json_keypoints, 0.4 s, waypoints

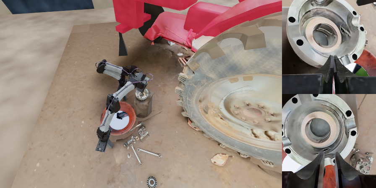R 276 150 459, 28 47 -83, 86 -50 1, 15. L 218 227 416, 68 -68 -28, -54 -72 44, 0. Camera 375 -549 1354, -10 59 -80, 99 16 0
{"right": {"points": [241.5, 93.3, 559.1, 260.7, 158.9, 459.0, 290.7, 141.5, 459.3]}, "left": {"points": [137.0, 308.5, 449.4, 212.7, 219.5, 420.4, 223.6, 233.8, 411.5]}}

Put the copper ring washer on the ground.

{"right": {"points": [241.5, 115.8, 536.6, 257.8, 181.1, 435.8, 287.5, 164.7, 435.7]}, "left": {"points": [131.3, 308.4, 440.3, 207.3, 222.1, 404.4, 216.9, 236.9, 394.9]}}
